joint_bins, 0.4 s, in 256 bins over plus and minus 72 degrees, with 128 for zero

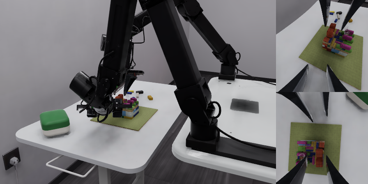R joints 40 133 105 -49 -20 -51, 349 57 89, -8 41 -91, 100 6 -6, 39. L joints -1 112 38 19 48 50, 342 167 56, 34 -75 -56, -91 -42 0, 40. Camera -72 841 409, 38 -86 -34, -91 -40 0

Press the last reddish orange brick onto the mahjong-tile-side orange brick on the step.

114 99 77 160 114 121 117 129 126 128 125 128 129 116
